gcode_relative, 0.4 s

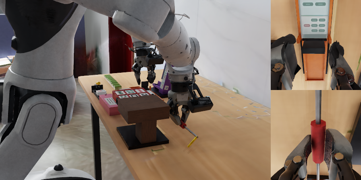R 362 -283 47, 3 -6 -100, -100 0 -3, 18. L 365 41 100, 0 -24 -97, -100 1 -1, 44. Camera -75 -1043 442, 33 89 -31, 94 -34 0

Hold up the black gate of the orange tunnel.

T1 G91 G1 X0.5 Y0.0 Z0.3 A0.0 B0.0 C0.0 S4.7
T2 G91 G1 X-0.6 Y0.0 Z7.7 A0.0 B0.0 C0.0 S0.0
